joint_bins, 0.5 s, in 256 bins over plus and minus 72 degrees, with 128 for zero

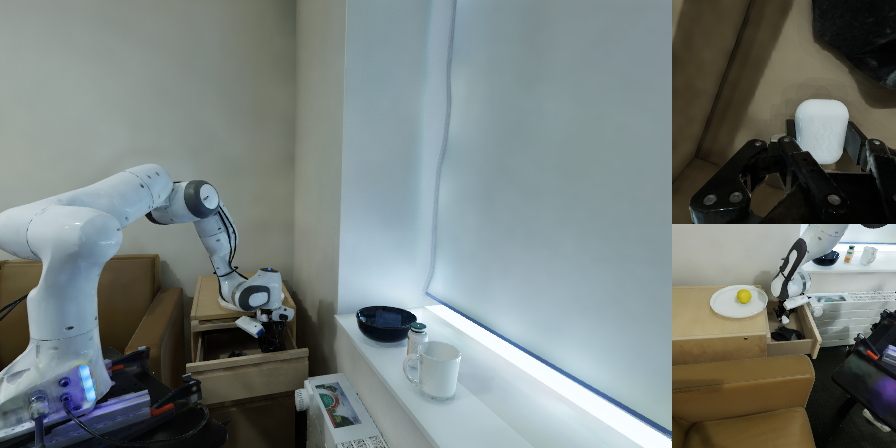R joints 22 69 -12 -91 28 156 1, 609 103 38, -2 1 -100, 20 98 1, 45. Camera -207 -846 709, 78 61 -13, 62 -79 0

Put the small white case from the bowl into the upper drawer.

128 128 128 127 127 129 129 13
